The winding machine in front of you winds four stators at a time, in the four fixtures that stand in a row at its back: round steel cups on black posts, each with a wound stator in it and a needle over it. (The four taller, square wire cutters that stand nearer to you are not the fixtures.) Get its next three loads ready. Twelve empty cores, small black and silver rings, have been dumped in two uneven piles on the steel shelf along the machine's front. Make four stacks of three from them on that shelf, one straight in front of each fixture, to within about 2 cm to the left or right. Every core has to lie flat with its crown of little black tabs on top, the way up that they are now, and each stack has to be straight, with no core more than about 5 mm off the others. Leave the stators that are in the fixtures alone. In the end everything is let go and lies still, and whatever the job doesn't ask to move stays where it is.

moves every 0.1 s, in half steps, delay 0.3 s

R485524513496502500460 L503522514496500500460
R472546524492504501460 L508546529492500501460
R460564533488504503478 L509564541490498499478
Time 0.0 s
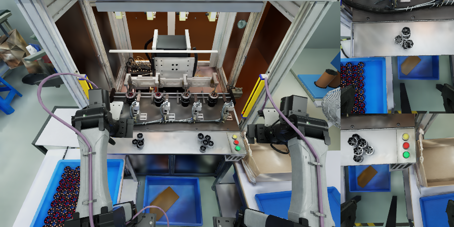C549 R584641341502587549600500494090 L445640347500588548600501499090

R461568539488508503500 L510570549490498499500
R465566543490512501500 L506566552492496501500
R465564541492514501500 L506560552494496500500
R467564543492514501500 L508562554494496500500
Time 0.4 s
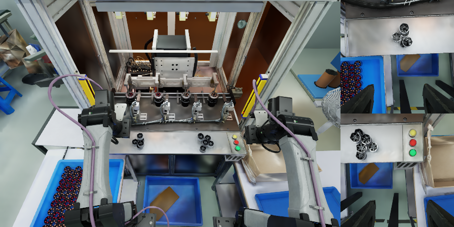C549 R579648344501590544600501496050 L446647350501590543600500497050

R467566543492514501500 L508564554494494500500
R467566543492514501500 L508564552494494500500
R463568541492514501500 L508566552494494500500
R463568541492514501500 L508566550492496503500
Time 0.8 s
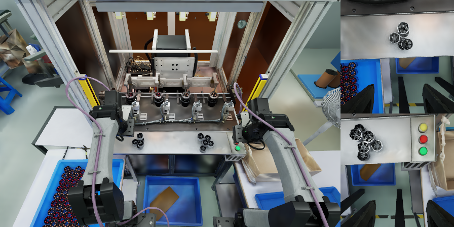C549 R572660350501593538600501494050 L448658357501593537600500497050

R463566539492512501500 L508566550492496503500
R463568539490512501500 L508568548492496501500
R463568539490512501500 L508568548492496501500
R463568537490512501500 L508568546492496501500
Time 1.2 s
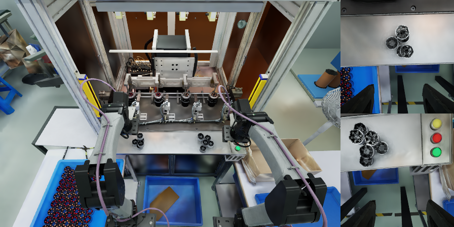C549 R566669355502594533600501491050 L449668363501595532600499498050

R461566537490510499500 L510568547490496501500
R459562539492510499500 L512564549492496501500
R461554541492510501500 L510556549494496500500
R475534534498510500500 L507532540
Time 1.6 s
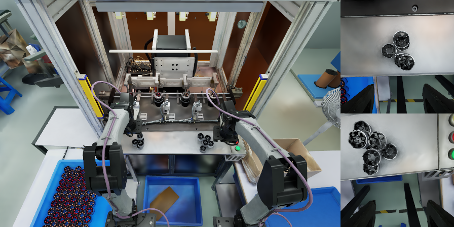C549 R559681360502596526599501487050 L451679370501596526600499498050

R480524530498508500500 L505524536500496502500
R482520523498506500500 L504520532500496502500
R478522522496506500500 L504522532498496502500
R479524518496504498500 L504524526
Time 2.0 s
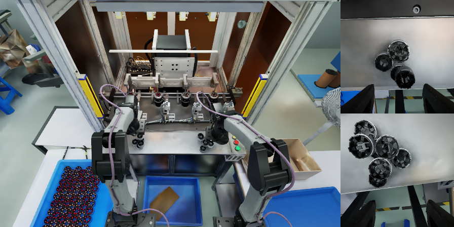C549 R553692366503598520599501484050 L453690376501598520600499499050

R483520513496504498500 L504520520496498502500
R487514511 L503516518
R489512511498504500500 L503512518
R491512511 L503512516498498500500
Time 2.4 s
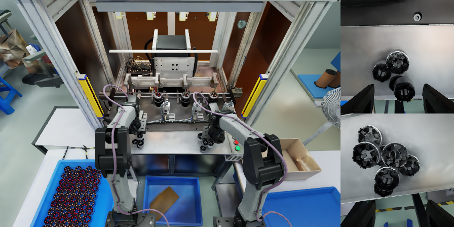C549 R550696368503598518598501482050 L453694380501598519600499499050

R489514511496504498500 L503514514
R489514509 L503512514496496500500
R490508505 L503510510
R494504500 L503504508
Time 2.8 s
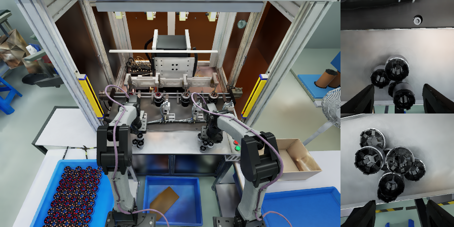C549 R549699370503598518598501481050 L454696381501598518600499499050

hold
hold
hold
R494514502 L502522500
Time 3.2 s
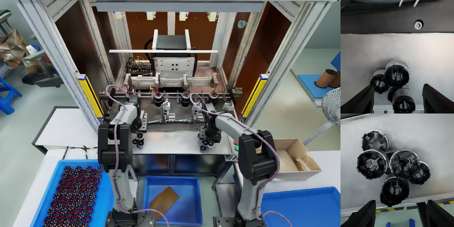C549 R548700371503598517598501480050 L454698383501598518600499500050

R492526505 L500538500
R494532504 L498546498
R498534504 L496546494
R500530502 L496540494
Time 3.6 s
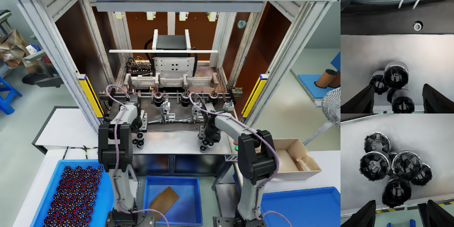C549 R547701371503598517598501480050 L454698383501598518600499500050

R502530498 L496534496
R503532492 L496530498
R505534490 L496530494
R505534490 L496530494
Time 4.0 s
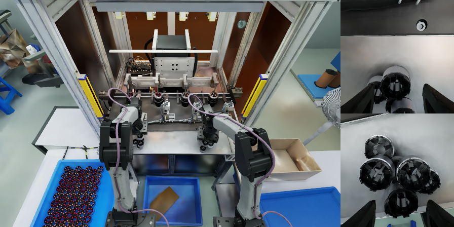C549 R546704373503598518598501480050 L454703383501599517600499500050

R503532490 L495530492
R505528490 L495528492
R505522490 L495524492
R505518490 L495518492
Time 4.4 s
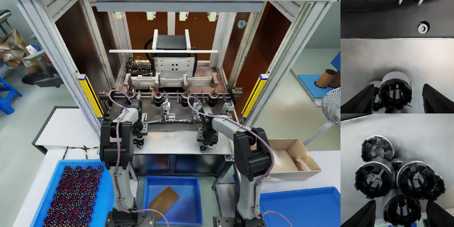C549 R546707373502598518598501480050 L454706384501598517600499500050

R505516490 L495516490
R505516488 L495514490
R505516486494500498500 L495514488
R505514486494500498500 L495512490
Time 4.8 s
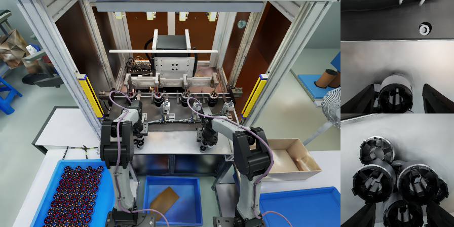C549 R546709373502598518598501480050 L454707384501598518600499500050

R505512488 L498508494
R503508492 L498504498
R504504494
R502502496
